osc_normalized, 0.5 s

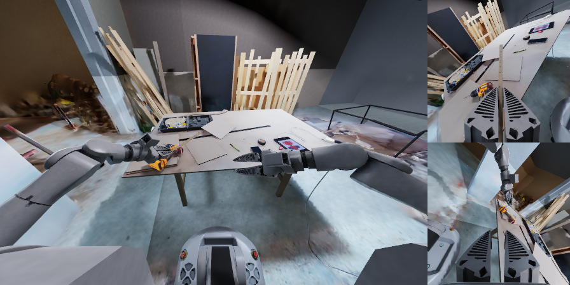R 275 -73 234, 40 79 -47, 77 0 64, 39. L 437 286 195, 76 -34 -55, -60 -68 -42, 12. Base. Camera -114 28 612, 84 0 -55, 0 -100 -1

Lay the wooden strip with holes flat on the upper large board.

[-0.002, 0.001, -0.002, 0.000, 0.000, 0.000, 0.33, 0.199, 0.336, -0.034, -0.129, 0.088, 0.355, 1.00, 0.000, 0.000, 0.000]
